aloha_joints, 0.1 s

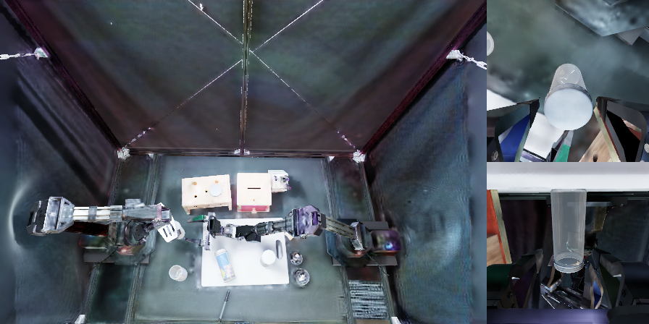R joints -3 47 -2 1 -43 -1, 31 223 83, 6 100 -5, -100 6 0, 63. L joints 8 -29 49 0 70 156, 29 280 124, 0 1 -100, 86 52 0, 61. Camera -229 18 1237, 45 -2 -89, 1 -100 2
[0.145, -0.510, 0.848, 0.004, 1.228, 2.731, 0.98, -0.048, 0.815, -0.038, 0.019, -0.754, -0.015, 1.00]

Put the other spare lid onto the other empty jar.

[0.148, -0.516, 0.839, 0.006, 1.232, 2.724, 1.00, -0.048, 0.815, -0.038, 0.019, -0.754, -0.015, 1.00]
